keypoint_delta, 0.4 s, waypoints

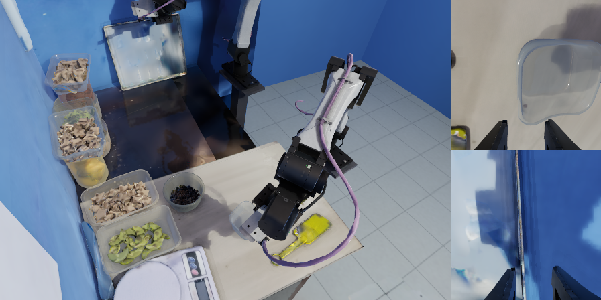R -252 449 1079, -63 48 61, -24 -87 44, 24. L 133 636 355, -16 97 16, -73 -23 65, 23. Camera 736, 4 74 68, 100 -5 0

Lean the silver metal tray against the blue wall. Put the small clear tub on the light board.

R500504500501505498499497502 L500500500497499503503501497
